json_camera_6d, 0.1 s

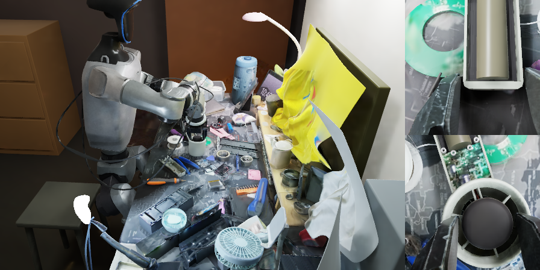R -18 10 1113, 3 61 79, 100 5 -7, 35. L -47 -8 1240, 17 92 -34, -97 11 -20, 39. Camera 644, 0 -86 -51
{"right": {"position": [-0.018, 0.010, 1.113], "rotation": [0.086, -0.790, 0.607, 0.996, 0.052, -0.073], "gripper": 0.035}, "left": {"position": [-0.047, -0.008, 1.240], "rotation": [0.153, -0.365, -0.918, -0.973, 0.108, -0.205], "gripper": 0.039}}

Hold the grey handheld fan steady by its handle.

{"right": {"position": [-0.018, 0.004, 1.110], "rotation": [0.096, -0.787, 0.609, 0.995, 0.065, -0.073], "gripper": 0.046}, "left": {"position": [-0.047, -0.011, 1.239], "rotation": [0.153, -0.366, -0.918, -0.973, 0.108, -0.205], "gripper": 0.051}}
